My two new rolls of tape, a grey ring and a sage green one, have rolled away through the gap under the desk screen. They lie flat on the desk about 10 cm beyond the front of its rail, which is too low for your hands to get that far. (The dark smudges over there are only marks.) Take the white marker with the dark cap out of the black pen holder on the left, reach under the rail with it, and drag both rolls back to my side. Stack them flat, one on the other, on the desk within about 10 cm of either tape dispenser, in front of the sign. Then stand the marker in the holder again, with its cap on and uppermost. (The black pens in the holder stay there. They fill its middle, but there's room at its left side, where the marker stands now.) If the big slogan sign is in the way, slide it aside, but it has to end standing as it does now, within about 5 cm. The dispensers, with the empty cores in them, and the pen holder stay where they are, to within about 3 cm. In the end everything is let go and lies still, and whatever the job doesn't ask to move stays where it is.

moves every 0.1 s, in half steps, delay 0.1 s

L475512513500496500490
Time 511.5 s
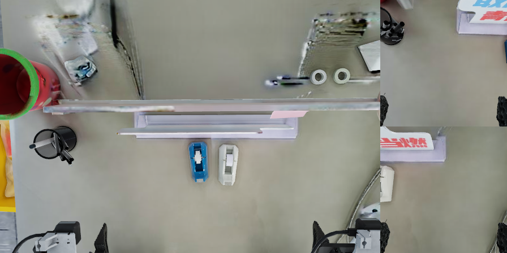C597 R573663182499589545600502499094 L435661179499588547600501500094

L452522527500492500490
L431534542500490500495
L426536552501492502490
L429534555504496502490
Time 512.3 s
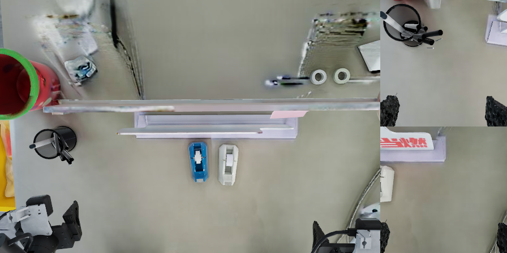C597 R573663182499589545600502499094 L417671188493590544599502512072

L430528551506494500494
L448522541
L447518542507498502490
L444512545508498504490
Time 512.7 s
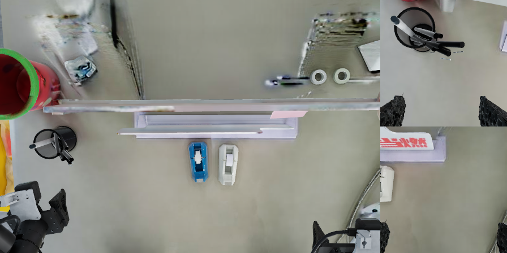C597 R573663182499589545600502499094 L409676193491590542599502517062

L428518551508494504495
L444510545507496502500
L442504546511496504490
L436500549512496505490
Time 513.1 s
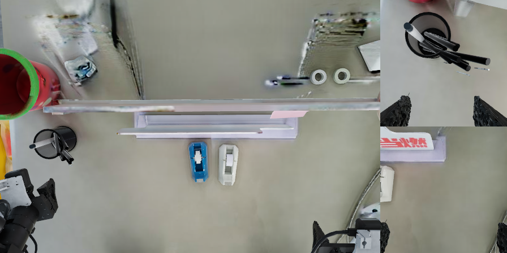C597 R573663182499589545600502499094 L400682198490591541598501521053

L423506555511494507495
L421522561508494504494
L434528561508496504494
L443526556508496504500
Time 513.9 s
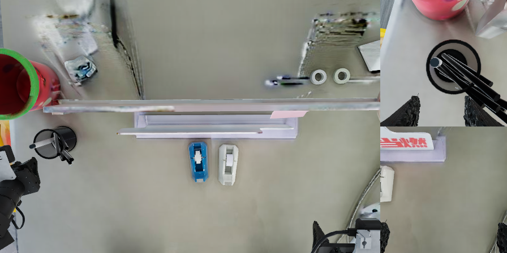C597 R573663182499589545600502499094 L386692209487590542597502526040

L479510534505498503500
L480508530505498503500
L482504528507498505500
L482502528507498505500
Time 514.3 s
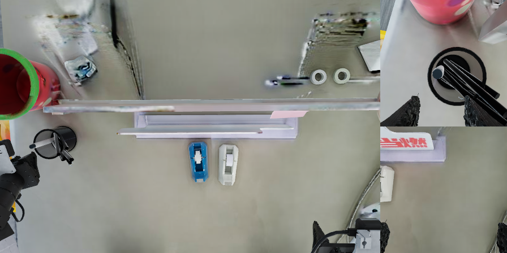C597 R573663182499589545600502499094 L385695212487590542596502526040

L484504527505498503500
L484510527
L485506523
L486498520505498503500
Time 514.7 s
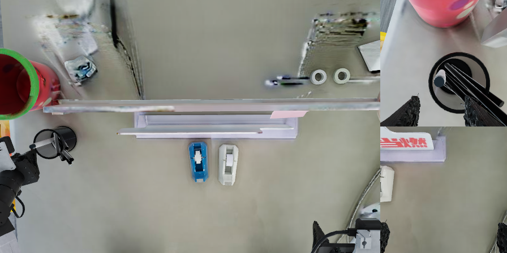C597 R573663182499589545600502499094 L384697214487590542596502527040

L489490517505498503500
L489490517505498503500
L489490515504498505500
L489490515504500505500
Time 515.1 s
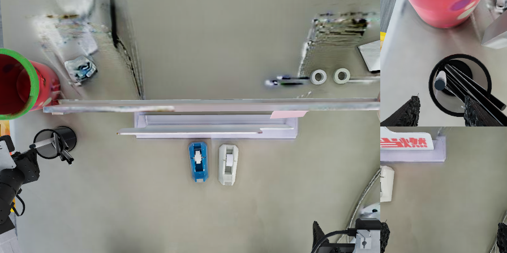C597 R573663182499589545600502499094 L383697214486589543596502527040

L492492512
L496498508
L498502504
hold
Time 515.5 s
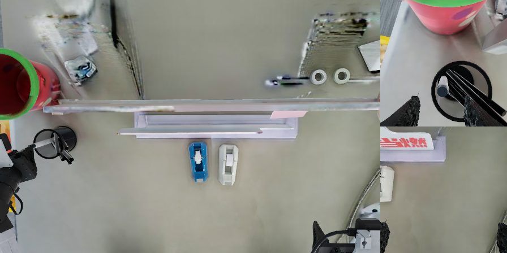C597 R573663182499589545600502499094 L382696216485588544596502527040

hold
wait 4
L500518503497500497500
L501538507493500495500
L501554510489500493500
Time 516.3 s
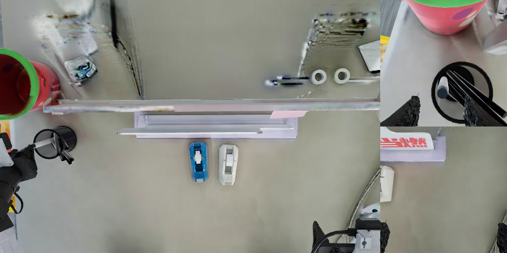C597 R573663182499589545600502499094 L382697216485589544596503527040

L502560509488502492500
L501548504491500492500
L500534500493500495500
L500524497495500497500
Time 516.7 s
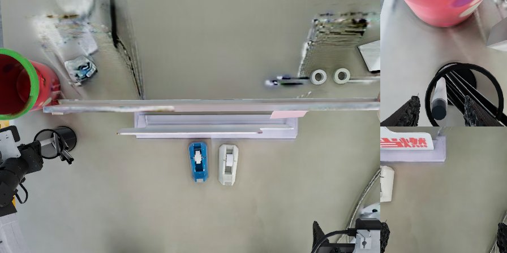C597 R573663182499589545600502499094 L382706218489592538597501526040

L500522497496500495500
L500518497496500495460
L500514497497500497460
L500508497499500498484
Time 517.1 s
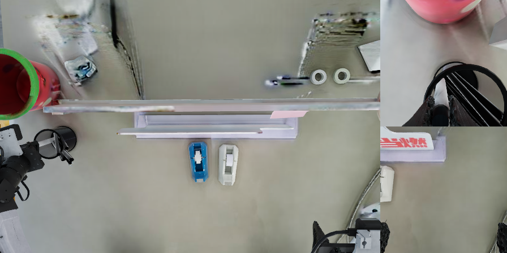C597 R573663182499589545600502499094 L382709218490592537597500526015

L502508496497500497487
L502508496497500497487
L502508496497500497487
L505478490501500502490
L510448484508500506490
L510444484510500505490
L515416477515500508490
L519390476520500512490
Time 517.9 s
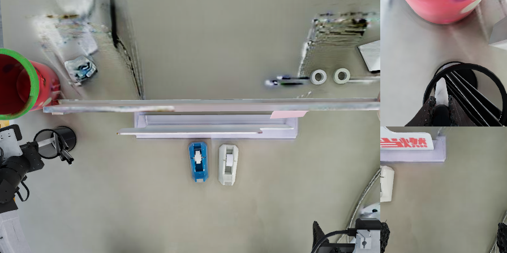C597 R573663182499589545600502499094 L382708218489592538597500526013

L522378473523500515490
L522372473524500516490
L525380471523502515490
L526386472522502513490
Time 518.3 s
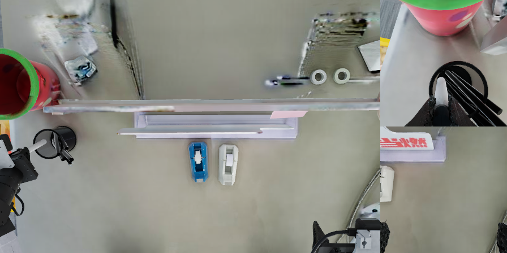C597 R573663182499589545600502499094 L383693216484587547596504526013

L523416475516502510490
R493506516508508512495 L534420479520500502490
R484512534515514524495 L547418481523500496490
R475514548521520534493 L563426488530500483490
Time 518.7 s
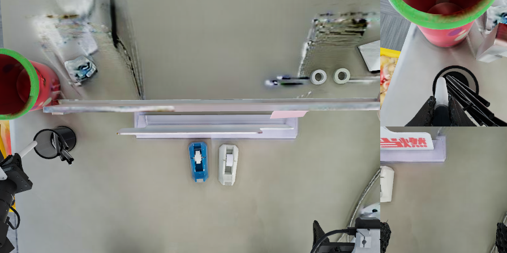C597 R573664183498590545600503498091 L385681214479582553596506527013

R470502557531524539495 L580434498535502470490
R464490559537524544493 L589450500536502459490
R464482559539524546495 L593458502537504453490
R462478558538522549493 L599460493536504449490
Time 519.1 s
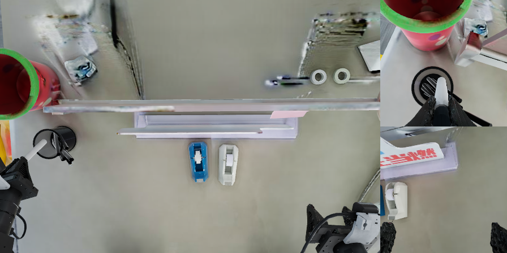C597 R569671189489586551597520487082 L394677214489578562595491529013

R461476559537520550495 L602456484536506449490
R460476555535518551492 L607454475534508448490
R459472550535516551494 L609454468533508449490
R468466537531512539500 L583456477527508461490
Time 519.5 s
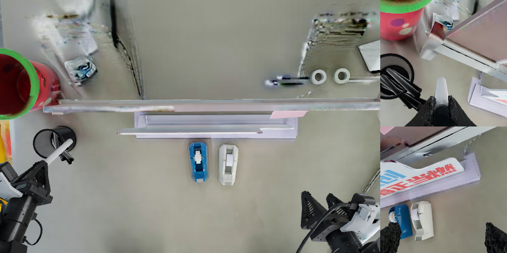C597 R565675195478576561588543479073 L406677211507572569590465527013

R469462534529508538495 L583462474523510462490
R466462531529508541495 L588468470522512461490
R469468526525504536500 L582476467518510466490
R467470520524504537494 L590472464519512463490
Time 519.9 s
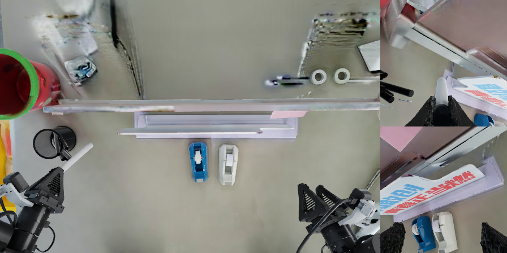C597 R562676199470567568577559476067 L416677207521565573581447524013

R463464521526502541494 L594470465517514462490
R466466516524500537500 L588474468517514465490
R463464513522498539494 L592478467513514463490
R461462512524498540494 L598480467512516458490
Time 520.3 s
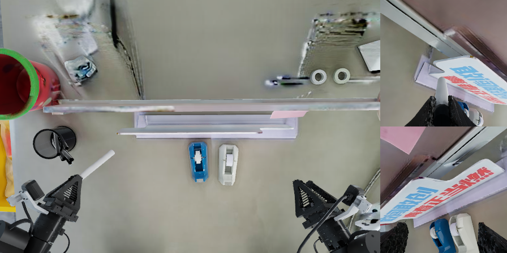C597 R558678201462558572565572476061 L427678202534558574572433520013

R465464508523496536500 L589480469512516464490
R460464502522494539495 L593480471509516461490
R457462499522492542495 L597480473508516459490
R461462497521492537500 L587480473507516465490
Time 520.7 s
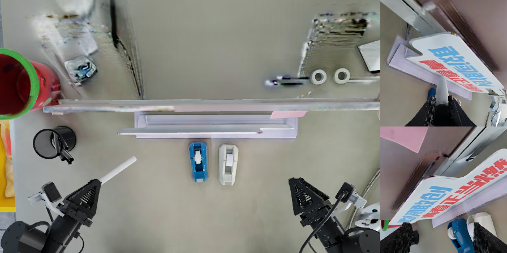C597 R554680201454548575550583477053 L439680199547552572560422518013

R458462491518488540500 L590482476506518464490
R454462486519486541500 L591482478503518461490
R459464485517486535500 L583482477504518465490
R457466476515484537500 L586482477500520463490
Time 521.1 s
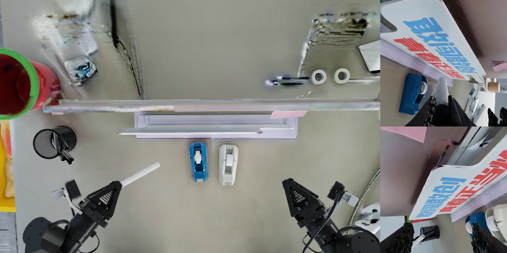C597 R550682200445537575533592478052 L452682197560545567547413517013

R453464472515482540500 L588480480500520463490
R456466472514482532500 L580480480501518467490
R453468463511478535500 L582484476497520466490
R450468456511476538500 L583482477495522463490
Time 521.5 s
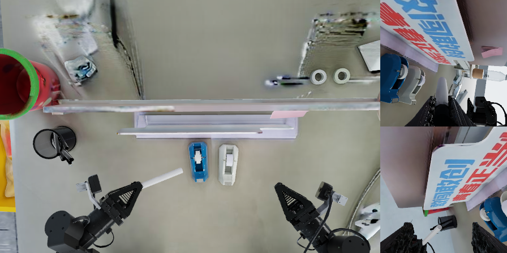C597 R545684196437527572517596479052 L464684196571538559534408519013

R458470460510478531500 L567480477498520470490
R455474449509474532500 L573486472493524467490
R452474441507470533500 L576494472489526465490
R443484430503466534500 L581504466482530463490
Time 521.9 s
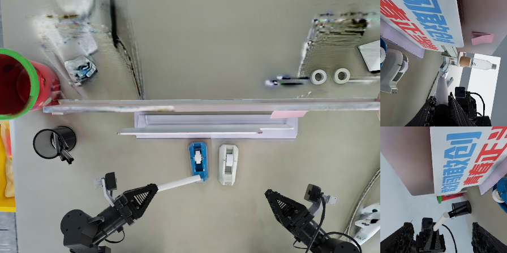C597 R540686190428517567502597477052 L474683195580531552523405521013

R443482433502464530500 L577506461482530466490
R449474443505466525500 L560498465485526470490
R452470462507470515500 L548492467489522475490
R457472476506474510500 L538490468493520480490
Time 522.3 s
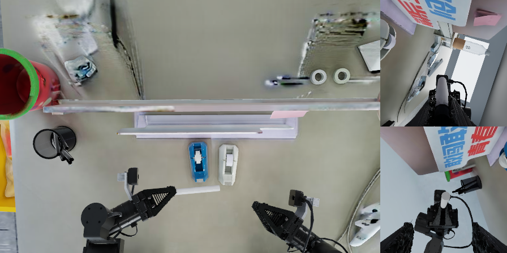C597 R533688182418508557490596472052 L485686192589524539512405530013

R460478487505476506500 L531492469494518484490
R469484492503482503500 L525494471496516485490
R474482494504484502500 L522498471495516488490
R475478495507484502500 L521502469495516488490
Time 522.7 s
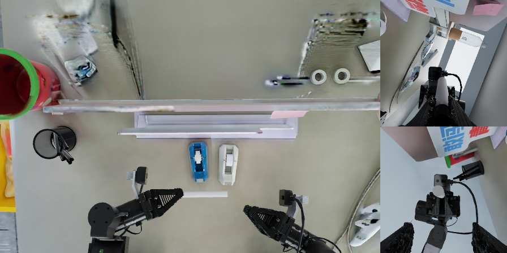C597 R528687180413506549489595470052 L489685191592519534507406533013

R476478499504484502500 L521502469495514488490
R476476502507484502500 L521502469494514490490
R480472501508488501500 L518498472495512491490
R487472500508490501500 L511496475499512493490
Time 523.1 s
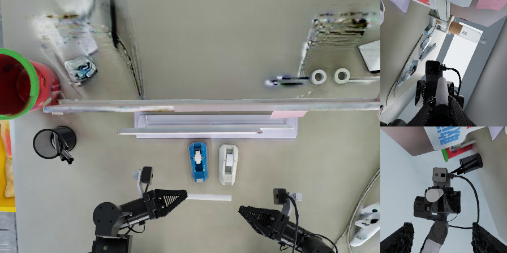C597 R525688179410506544490594467052 L492686189594517530505407536013

R493472501511492501500 L506496476500510494490
R494472502511494501500 L505498478502508496490
R494474502508494501500 L505498478502508496490
R494474502508494501500 L505498478502508496490
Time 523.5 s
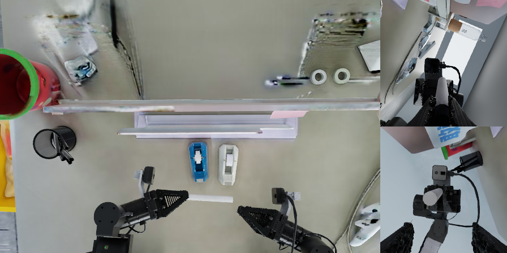C597 R524688179410506543490594467052 L492686189595516528505407537013

R494478500508494501500 L504498481502506496490
R496488498506496500500 L504496486
R499496498 L502492493
L502490496
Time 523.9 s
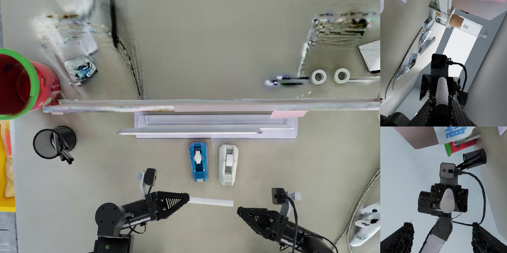C597 R523685179409504541491595471052 L493687187595515526504407538013

L500492497
L500494497
L499496498
hold
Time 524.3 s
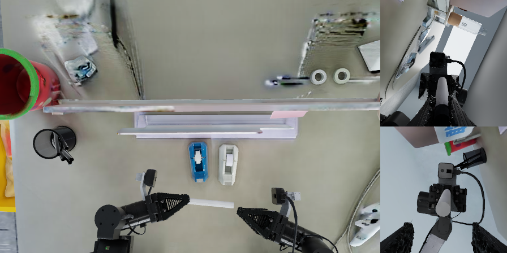C597 R523685179409504540491595471052 L493686186596514526504407536013

hold
hold
R485500513497494500500
R470500523494488500500
R461502525493484501500
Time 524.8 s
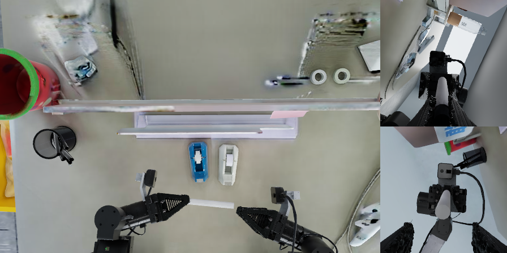C597 R522685180408504539491595470052 L493685186596514526504407535013

R461502519494486500500
R467504510494486500500
R465500506497488500500
R479504502497492500460
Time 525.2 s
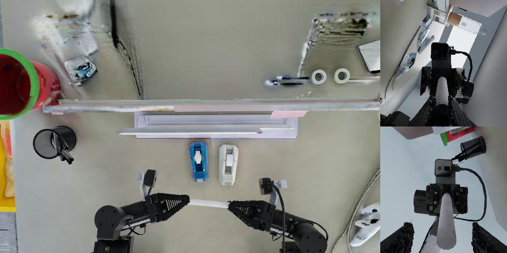C597 R516684184405505530494594467052 L493685186596514526504407535013

R490506501497496500460
R498504501497500500468
R501500502500502500485 L500506500
R501500502500502500487 L500506500
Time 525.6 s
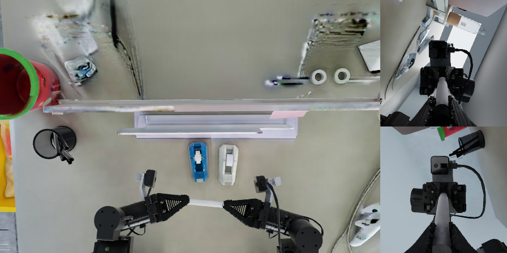C597 R513685183404505526496594465014 L493685186596514526504406535013

R501500502500502500487 L500504500
R501500502500502500487 L500504500
L500504500498500501537
L500504500498500501537
L500504500498500501527
hold
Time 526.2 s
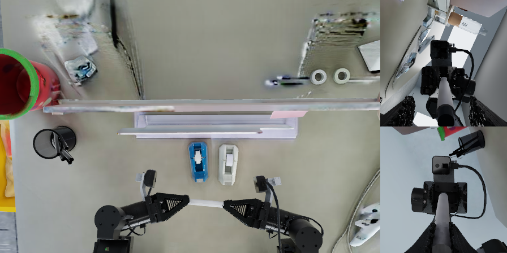C597 R513685183404505526495593465014 L493686186596514526504407537049

hold
L501496504
R518502500504508499490 L476494499506490500500
R537502497509516498490 L452490493508482501500
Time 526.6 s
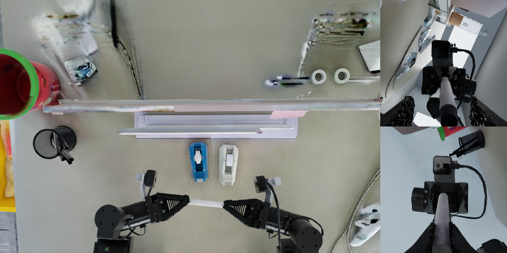C597 R513685183404505526495594465014 L493686186596515525504407537049

R549512503519522492490 L429490487512472498500
R559520508530528485490 L414488489513466497500
R557528515536528480490 L414492491512464495500
R557534518537528476490 L414492494512464492500
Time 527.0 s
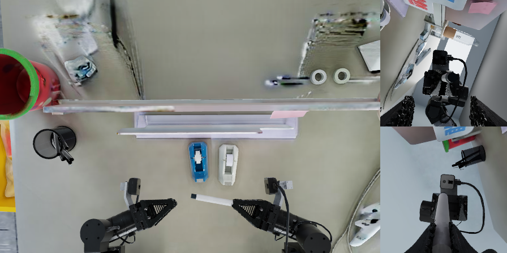C597 R520686185407505537495596473014 L482686184591513540499406534049

R542528509529520481490 L439488496510476494500
R543526508532522479490 L469484497509488495500
R550528507535524476490 L494480500509498498500
R563532510539528472490 L499482498509500498500
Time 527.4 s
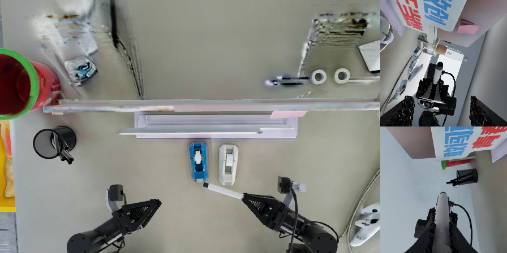C597 R527689188412507548501599486014 L473687184584511553492405531049

R567530511541528468490 L499486498506500498500
R567530509541528465490 L499488498
R568530506541526462490 L499490498
R569532502540526461490 L499492498
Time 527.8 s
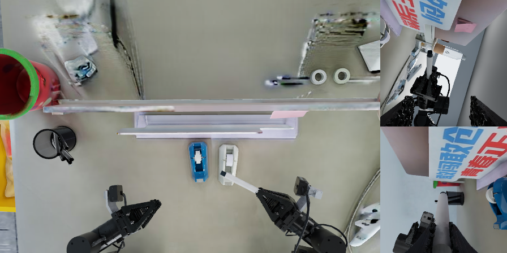C597 R537694190422509561513599502014 L473686183585509553492405529049

R571532500539526459490 L497496500
R572534499536526459490
R573536496535526458490
R574538495531526456490
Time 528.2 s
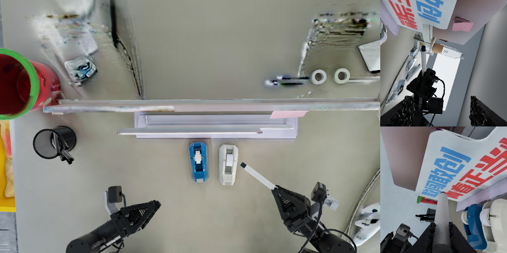C597 R548697191433510574531594515014 L472684183585508553491404528049

R574538495529526454490
R574538495528524453490
R574540495525524452490
R571538495522524452490
